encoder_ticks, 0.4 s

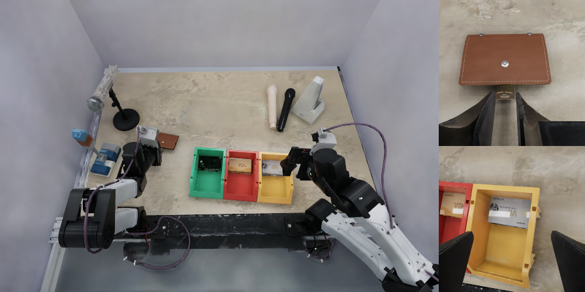R joints 34 22 36 -49 18 29, 171 -229 169, 81 20 -55, 6 -97 -25, 86. L joints -3 69 8 34 10 4, 298 263 42, 88 -22 -43, -24 -97 1, 19. Camera -176 25 933, 48 0 -88, -2 -100 0
2430,2297,2457,1492,2247,2374,86,2018,2829,2138,2440,2160,2097,19

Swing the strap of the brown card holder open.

2430,2297,2457,1492,2247,2374,86,2017,2820,2137,2480,2172,2099,6
